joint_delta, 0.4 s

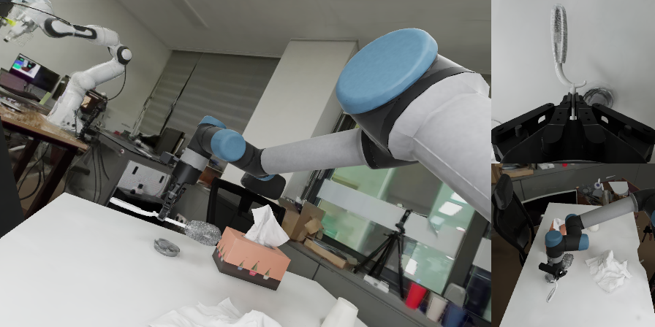R joints -164 -32 52 -112 -88 -59, 762 366 117, 1 4 -100, 96 -26 0, 4. Camera 54 472 300, 94 -34 7, -33 -83 45

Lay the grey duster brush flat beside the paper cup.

R469377672458502367496
